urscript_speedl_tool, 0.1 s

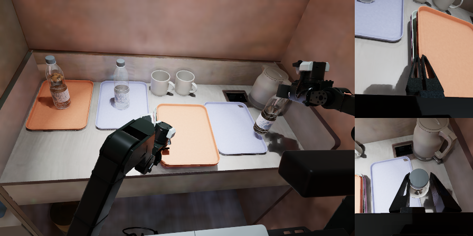R 462 465 649, 8 57 82, 100 0 -9, 30. L 20 656 562, 4 48 88, 95 -29 12, 2. Camera 719, 10 71 70, 99 -14 0

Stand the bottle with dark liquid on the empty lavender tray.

speedl(in_tool([0.024, -0.134, 0.034, 0.37, 0.00, -0.27]), a=5) # right
rq_move(205) # right
speedl(in_tool([0.000, 0.000, 0.000, 0.00, 0.00, 0.00]), a=5) # left
rq_move(255) # left
